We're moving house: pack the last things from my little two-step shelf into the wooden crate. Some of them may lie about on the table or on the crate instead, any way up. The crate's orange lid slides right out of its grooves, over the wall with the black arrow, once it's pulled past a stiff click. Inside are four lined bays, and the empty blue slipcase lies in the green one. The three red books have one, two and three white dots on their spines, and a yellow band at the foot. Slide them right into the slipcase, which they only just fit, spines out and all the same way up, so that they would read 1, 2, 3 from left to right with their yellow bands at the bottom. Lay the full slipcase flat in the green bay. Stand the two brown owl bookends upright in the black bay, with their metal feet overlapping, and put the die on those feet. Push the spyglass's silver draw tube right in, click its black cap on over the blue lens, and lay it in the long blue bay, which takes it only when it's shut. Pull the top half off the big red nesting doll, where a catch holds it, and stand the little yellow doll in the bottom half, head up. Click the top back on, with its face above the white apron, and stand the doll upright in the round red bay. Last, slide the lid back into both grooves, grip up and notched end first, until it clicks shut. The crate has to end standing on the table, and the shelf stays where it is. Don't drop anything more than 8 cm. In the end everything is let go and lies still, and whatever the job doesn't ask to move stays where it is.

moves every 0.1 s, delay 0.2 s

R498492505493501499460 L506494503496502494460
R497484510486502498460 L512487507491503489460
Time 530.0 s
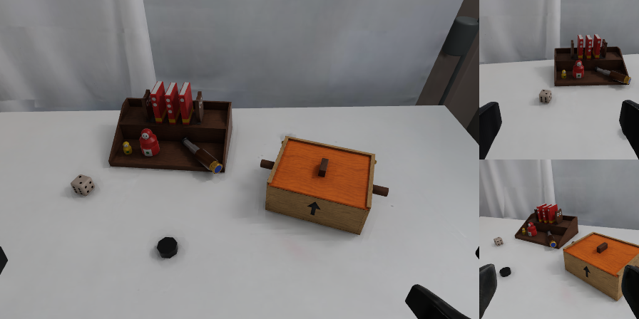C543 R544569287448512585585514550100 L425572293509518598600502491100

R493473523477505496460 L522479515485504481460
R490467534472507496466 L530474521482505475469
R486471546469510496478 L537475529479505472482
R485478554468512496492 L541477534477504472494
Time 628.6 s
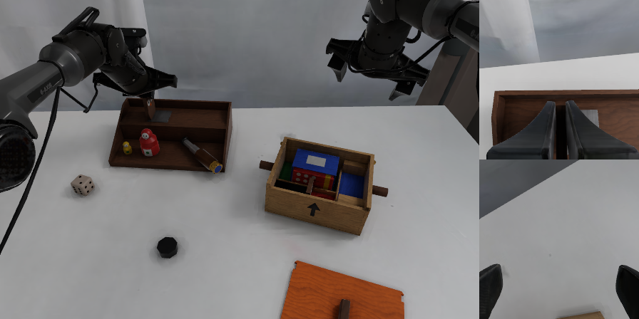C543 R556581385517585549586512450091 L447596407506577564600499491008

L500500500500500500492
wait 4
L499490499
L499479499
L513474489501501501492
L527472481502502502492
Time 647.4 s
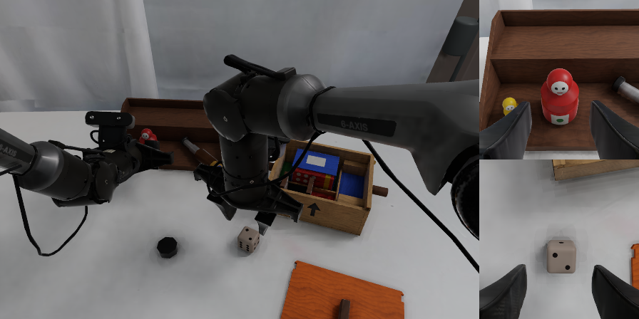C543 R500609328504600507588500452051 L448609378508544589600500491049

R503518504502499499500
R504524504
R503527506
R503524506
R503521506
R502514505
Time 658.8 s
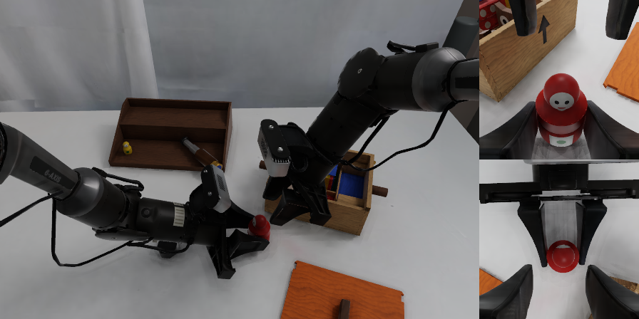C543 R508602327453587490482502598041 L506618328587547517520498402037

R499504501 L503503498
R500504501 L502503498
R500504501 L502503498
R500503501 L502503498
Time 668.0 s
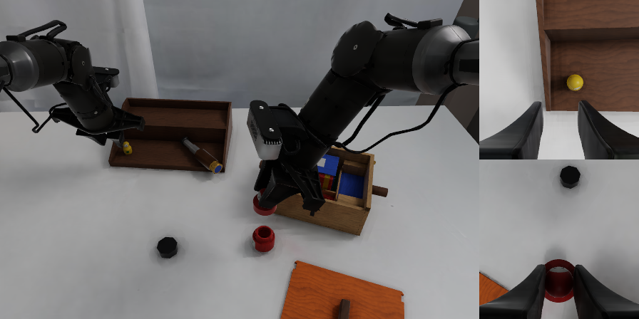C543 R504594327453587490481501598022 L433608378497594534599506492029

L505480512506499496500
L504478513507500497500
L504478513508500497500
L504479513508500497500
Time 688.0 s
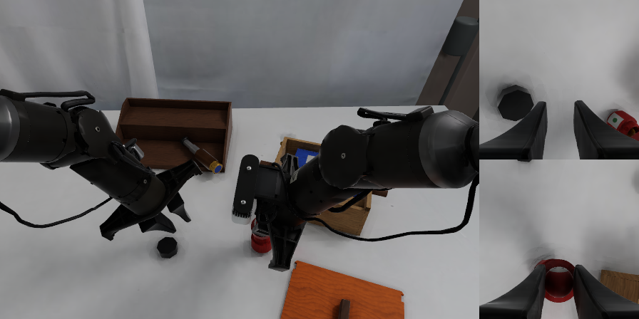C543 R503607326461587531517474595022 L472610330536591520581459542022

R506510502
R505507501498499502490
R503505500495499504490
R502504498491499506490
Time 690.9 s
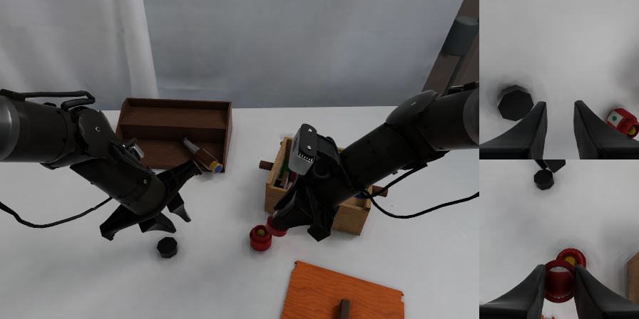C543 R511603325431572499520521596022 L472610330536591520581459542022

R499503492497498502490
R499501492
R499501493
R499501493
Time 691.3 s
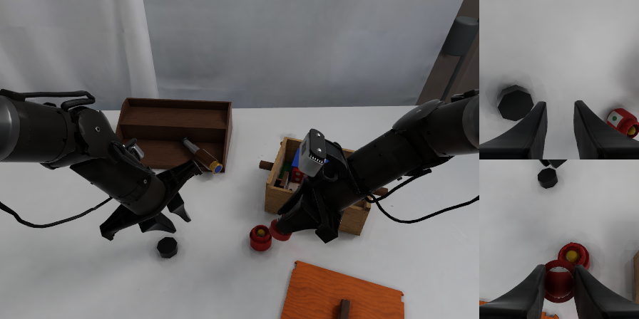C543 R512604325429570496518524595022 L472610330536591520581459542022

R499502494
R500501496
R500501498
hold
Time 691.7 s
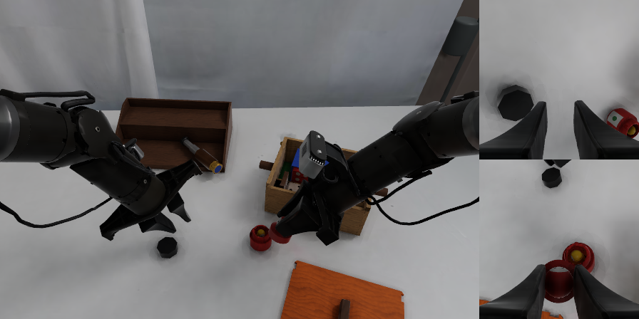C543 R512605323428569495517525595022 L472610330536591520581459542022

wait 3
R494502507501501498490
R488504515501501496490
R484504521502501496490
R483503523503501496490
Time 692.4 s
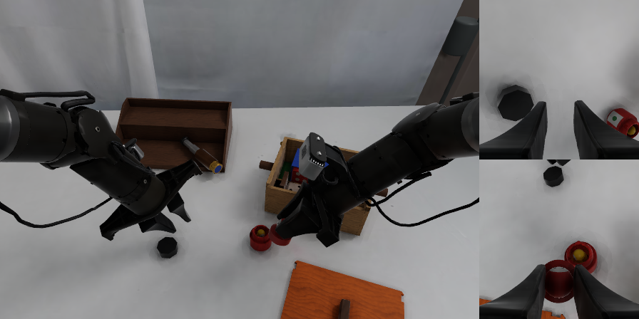C543 R510606324429570493517526595022 L472610330536591520581459542022

R487504520503501496490
R490504516503501497490
R494506511503501498490
R496508507502500499490
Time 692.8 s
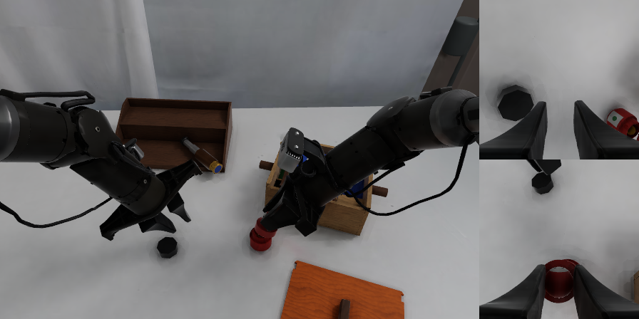C543 R506607328430571494518526595022 L472610330536591520581459542022

R496507505
R495506504503501499490
R496502504507501496490
R499500504510501493490
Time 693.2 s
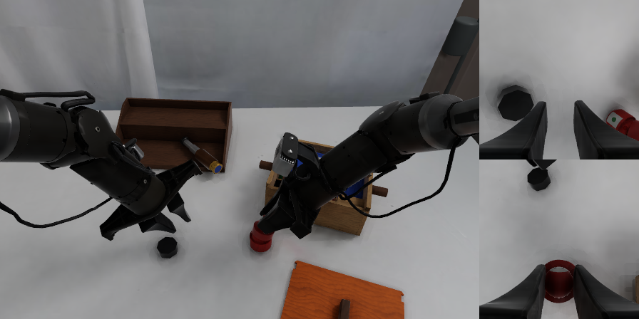C543 R505610329431572493518526595022 L472610330536591520581459542022

R500499504512502491490
R500499504513502490490
R500499504514502489490
R501499504515502488490
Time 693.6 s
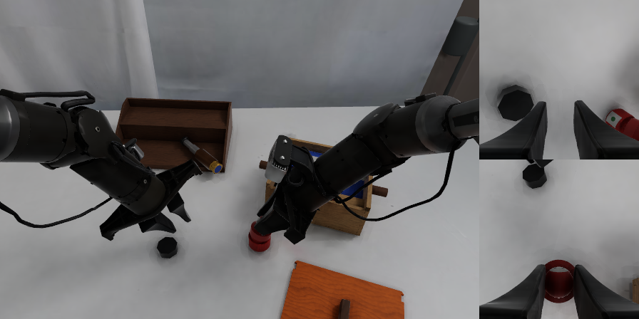C543 R504610328436577500519516597022 L472610330536591520581459542022

R501500503514502489490
R501502503513501490490
R504510500506501494490
R507518496501500497490
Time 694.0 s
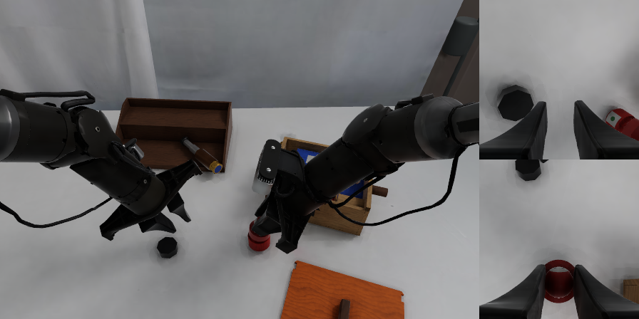C543 R503610328443582509520503598022 L472610330536591520581459542022

R506515497
R504511499
R504511498
R504511498
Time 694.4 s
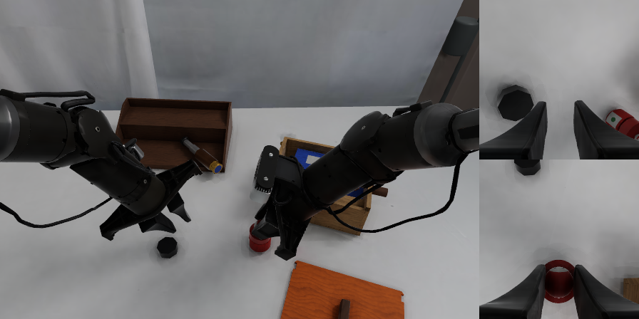C543 R503611327444582512520500598022 L472610330536591520581459542022

R505511498
R505511498
R504511498499501497490
R504511498499501497490
R504514495497500496490
R505517492495499495490
R505519492494499495490
R506522490494499494490
R506523490495499495490
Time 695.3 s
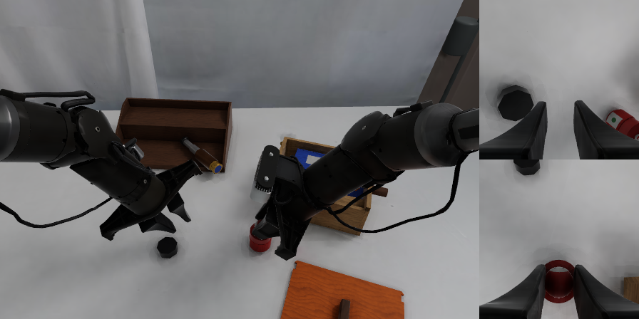C543 R504611327445583511521501598022 L472610330536591520581459542022

R507524489495498495490
R507523489495498495490
R507523489495498495490
R506523489495498495490
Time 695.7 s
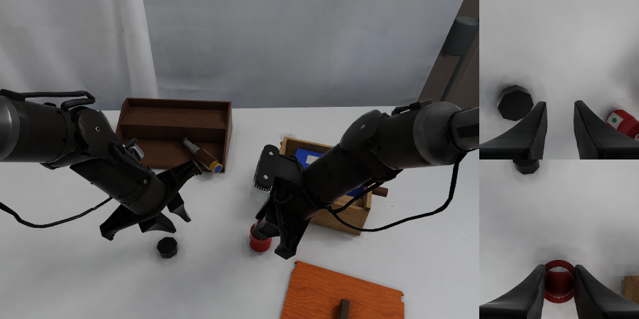C543 R504611327445583511521501598022 L472610330536591520581459542022

R506523489495498495490
R507523489495498495490
R507523489495498495490
R506523489495498495490
R506523489495498495490
R507523489495498495490
R507523489495498495490
R504500495498499498490
R501476501500501500490
R506461506499500502490
R510445512500500504490
R523436527505497504490
R535435535510494503490
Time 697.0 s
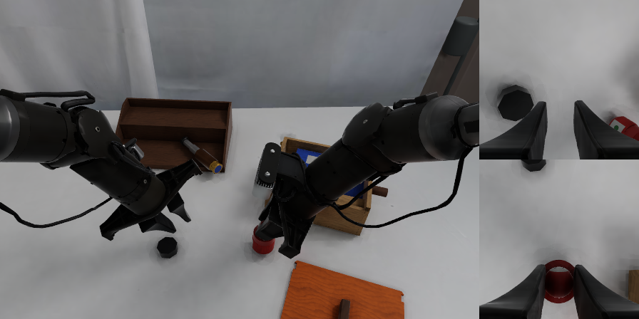C543 R506606327445583507520505598022 L472610330536591520581459542022

R548450538511491500490
R555463538511490499490
R552485531507491498490
R546503524502493497490
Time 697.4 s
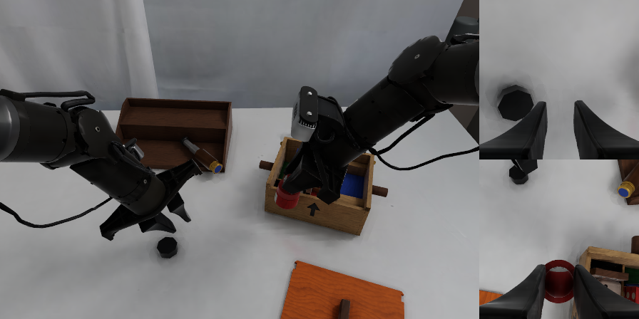C543 R517592337442581509515500599022 L472610330536591520581459542022

R533514515498495497490
R523517510496496497490
R512508507499497498490
R506498505
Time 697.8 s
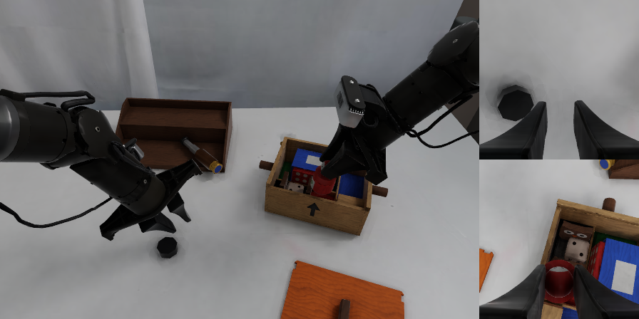C543 R531595343443582504508501600022 L472610330536591520581459542022

R502492505503499499490
R501490506503499499490
R501490506503500499490
R501490506
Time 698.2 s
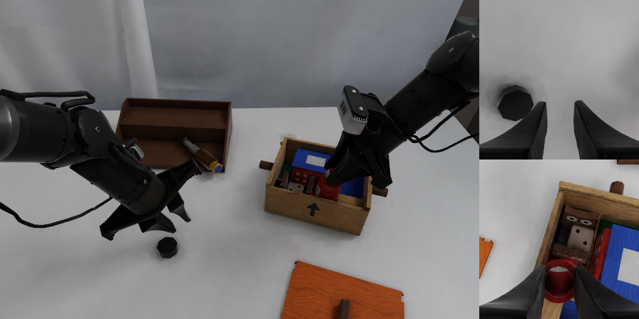C543 R533598343444583501506503600022 L472610330536591520581459542022

R500493504
R500494502
R500496501
R500496501
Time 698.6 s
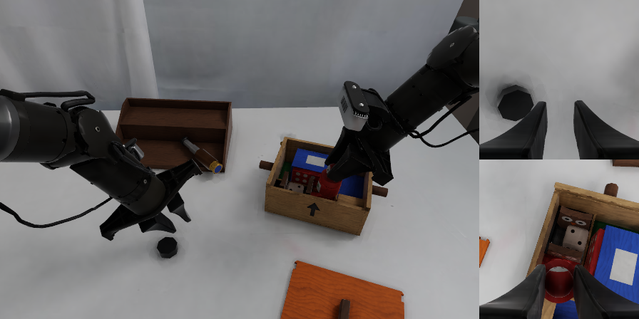C543 R533597345445583502506502600022 L472610330536591520581459542022

R500497501
hold
hold
hold
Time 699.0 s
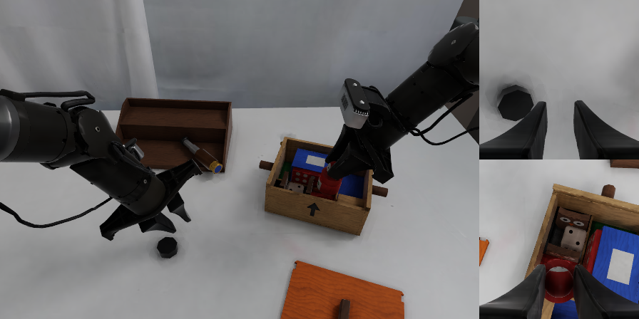C543 R533596345445584503506501600022 L472610330536591520581459542022

hold
R497504500500501499490
R495508501500501497490
R495512501500501498490
R494516501501501500490
R495520500
R496524499
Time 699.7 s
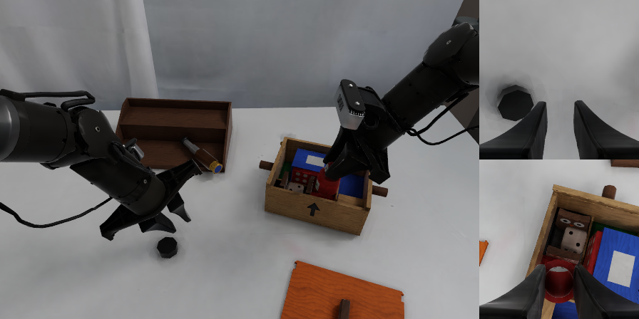C543 R532597345447584503507500600022 L472610330536591520581459542022

R495523499
R495522498
R496520499
R497519499
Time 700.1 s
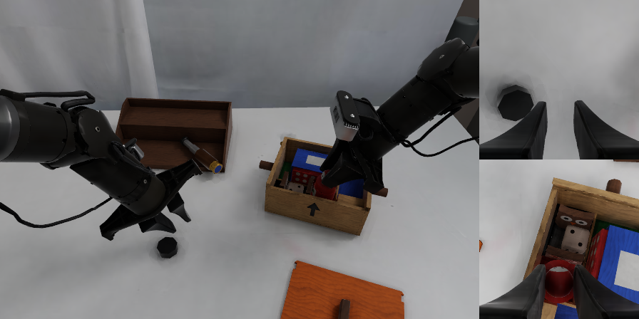C543 R532601345446584504507500600022 L472610330536591520581459542022

R497520500
R498521501
R500523501499500499490
R502523500
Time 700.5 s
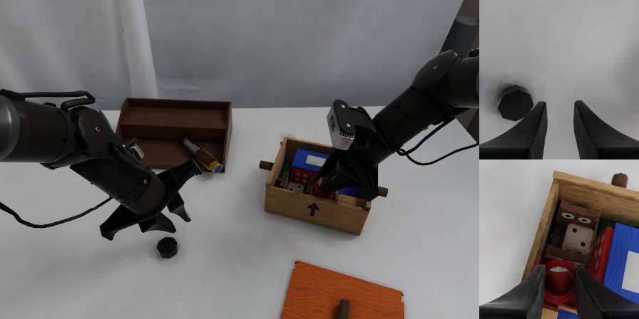C543 R531605345446584504507500600022 L472610330536591520581459542022

R502518499
R501515499
R500514498
R500511499
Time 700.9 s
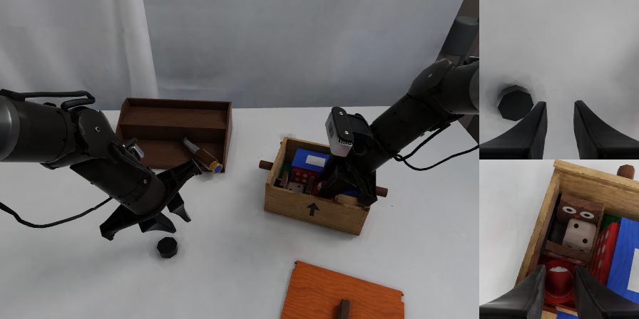C543 R532608345447584504506499600022 L472610330536591520581459542022

R500509499
R500508499
R500505499
R500503499
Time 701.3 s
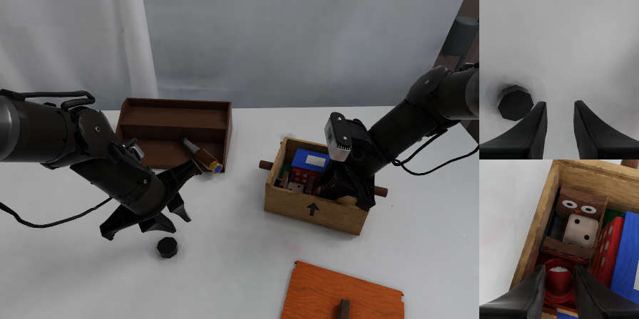C543 R532610345447585504507500600022 L472610330536591520581459542022

R500503499
R500503499
R500503498
R499502499500500500514
R498501501501500500507
R504490500500500501500
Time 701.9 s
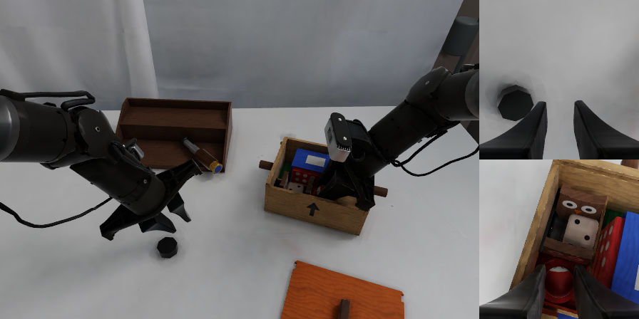C543 R531610345446584504507500600022 L472610330536591520581459542022

R510476500
R507465504499504499500
R504455510498509497500
R490454528500519495505
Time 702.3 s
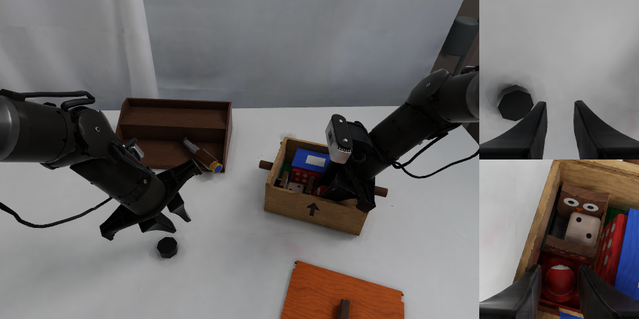C543 R532610344446584503508501600029 L472610330536591520581459542022

R477458540501526494505
R461468551502529496500
R453476560504531499500
R446489558504530501500
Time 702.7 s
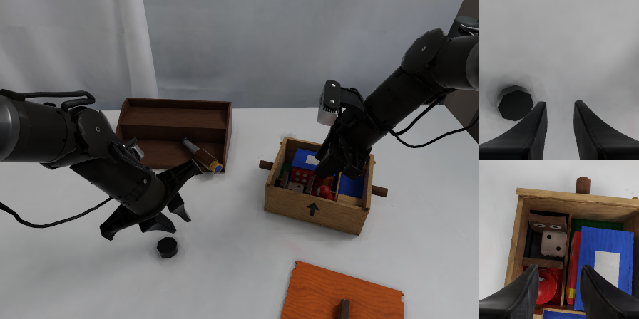C543 R526598355454588514531502595033 L472610330536591520581459542022

R441496553504530502500
R436505539503528502500
R433511528502527502500
R436512514502521503500
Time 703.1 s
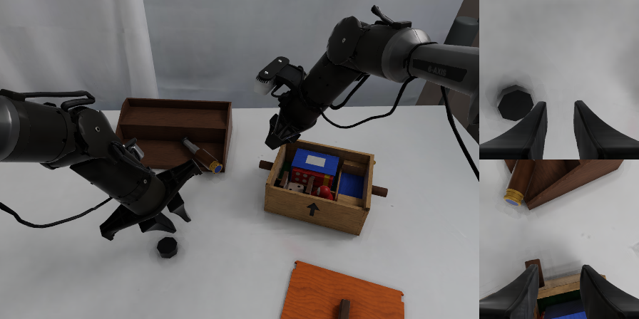C543 R507601371462588529560500580033 L472610330536591520581459542022

R441509506503516503500
R453502500504509503500
R461496498504505503500
R478490502504503503500
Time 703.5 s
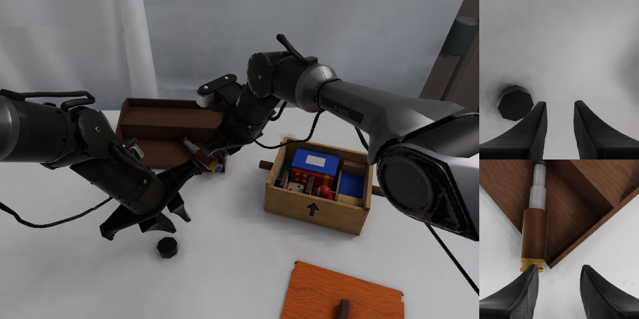C543 R488609371467589533573501569033 L472610330536591520581459542022

R491486506505502502500
R499484509504502502500
R501483510505502502500
R501483509504501502500
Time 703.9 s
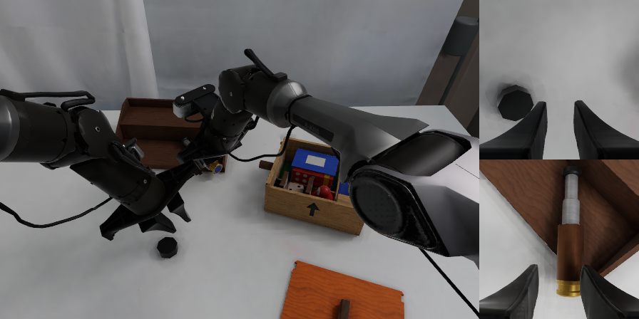C543 R480612369467588534574501568033 L472610330536591520581459542022

R501484508504501501500
R501485507504501501500
R502489505
R501492504
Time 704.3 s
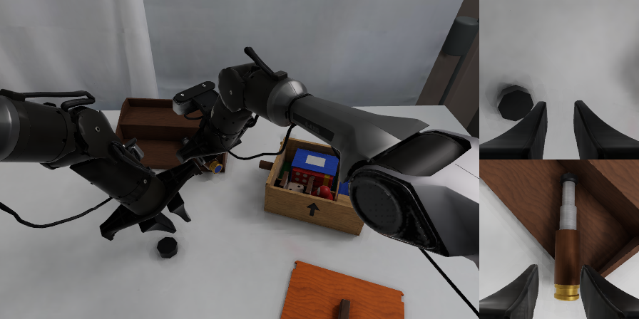C543 R480610370467587536574500567033 L472610330536591520581459542022

R501494502
R500497501
hold
hold
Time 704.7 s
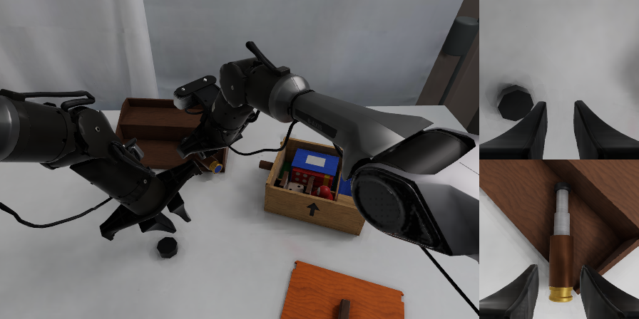C543 R480608372467586538574500567033 L472610330536591520581459542022

hold
R501508501498501500500
R502516502497501499500
R499522504497501499500
R497528504497500499500
